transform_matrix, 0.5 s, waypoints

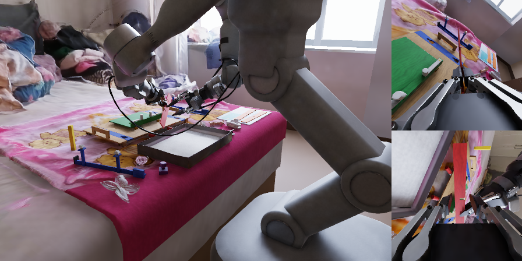R 424 22 108, 74 48 -47, 29 40 87, 44. L 492 -18 112, 17 -82 -54, -75 -47 47, 4. Camera -461 948 466, 59 -73 -33, -78 -63 0
right matrix: -0.604 0.289 0.743 0.424 0.781 0.400 0.480 0.022 -0.158 0.870 -0.467 0.108; gripper: 0.044
left matrix: 0.644 -0.747 0.168 0.492 -0.327 -0.466 -0.822 -0.018 0.692 0.474 -0.544 0.112; gripper: 0.004

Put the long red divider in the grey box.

right matrix: -0.454 0.695 0.557 0.372 0.891 0.368 0.267 -0.170 -0.019 0.618 -0.786 0.102; gripper: 0.050
left matrix: 0.291 -0.954 0.071 0.353 -0.674 -0.257 -0.693 0.039 0.679 0.154 -0.718 0.087; gripper: 0.000
